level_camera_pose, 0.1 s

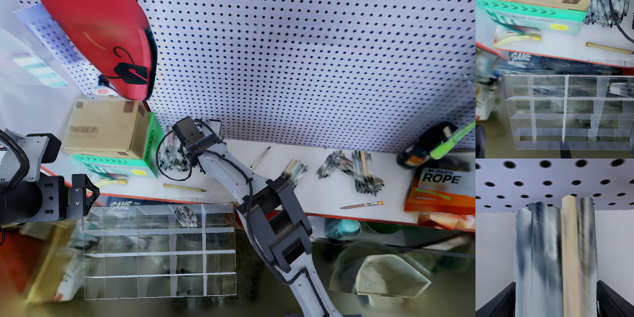R -84 677 403, 6 82 57, 99 0 -11, 54. L -312 409 152, -2 90 44, 100 -1 6, 98. Camera 706, 0 88 48, 100 0 0
R479669351506582557599500489054 L422602288498590544600499506098

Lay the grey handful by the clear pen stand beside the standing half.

R479673351507583556599499489074
